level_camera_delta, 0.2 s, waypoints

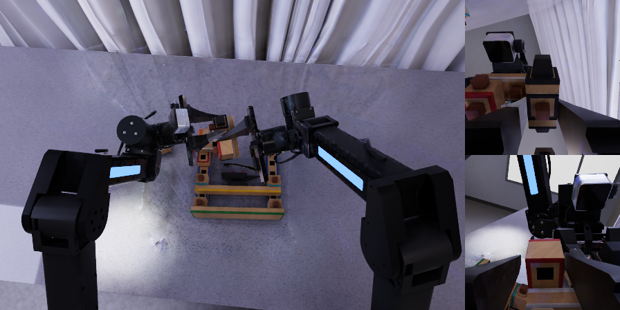R -31 532 258, -98 13 -15, -18 -23 96, 47. L -40 533 326, 98 -6 16, -17 -25 95, 31. Camera 709, -2 91 42, 100 2 0

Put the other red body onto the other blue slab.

R498498502501501499471 L500500500500500500486
